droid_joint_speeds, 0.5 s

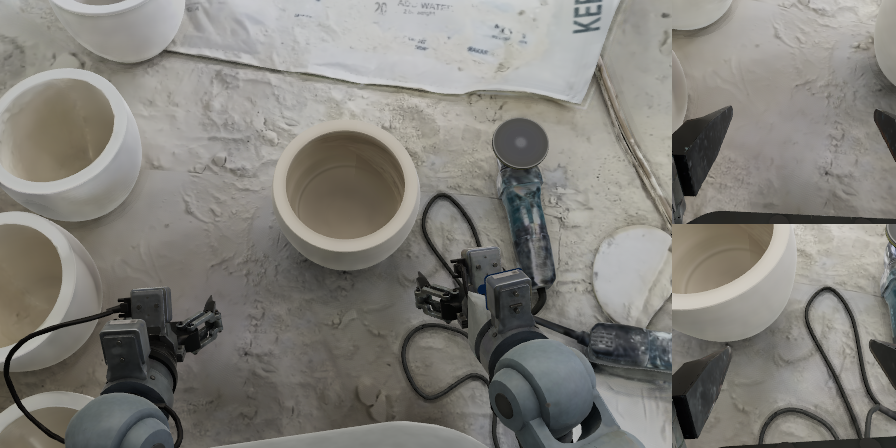R joints -96 67 23 123 30 -41 18, 351 -217 223, 65 7 -76, 7 -100 -4, 90. L joints 91 -68 -13 -124 -34 42 -30, 355 153 229, 65 -8 -75, -7 -100 5, 89. Camera 94 -23 1201, 33 -5 -94, -14 -99 0

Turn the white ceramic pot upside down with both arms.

[0.91, -0.60, -0.69, -0.20, 1.43, 0.00, 0.96, 0.23, -0.96, 0.15, 0.65, 0.28, -1.31, 0.01, -1.07, 0.24]
